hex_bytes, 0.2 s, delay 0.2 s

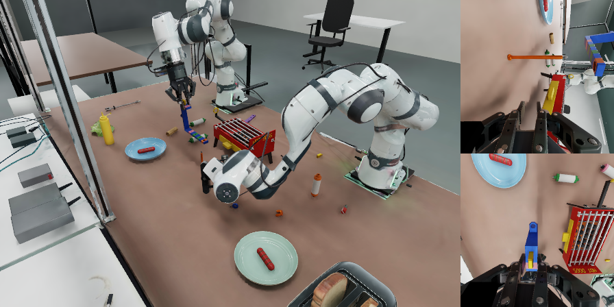R -182 497 1121, 22 96 -20, 79 -5 61, 22. L -20 720 1000, -3 38 92, -8 -92 38, 22. Camera 806, 0 55 84, 100 0 0

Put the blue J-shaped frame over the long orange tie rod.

81280A83E7FB80E7FBFEB800800800800800800BD9
